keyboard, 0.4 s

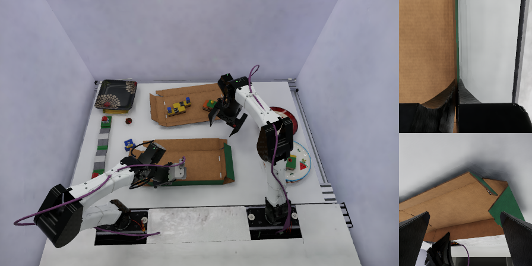R 103 830 522, -11 99 1, 85 10 -51, 92. L -117 908 299, 61 79 1, 3 -1 -100, 2. Camera 953, 0 86 51, 100 -1 0

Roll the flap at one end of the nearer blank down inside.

R> a2 f30 w7 k1 q1 l1 L> x2
